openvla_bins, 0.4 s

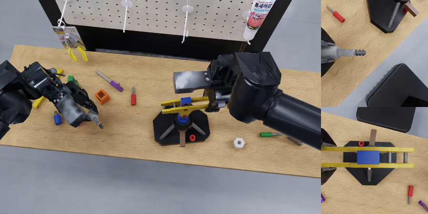R 137 -12 906, -13 37 92, -13 -93 35, 29. L -209 18 960, 39 41 82, -71 71 -1, 20. Camera 1164, 0 -36 -93

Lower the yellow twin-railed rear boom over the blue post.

126 129 140 133 141 108 0 128 128 128 128 128 128 0
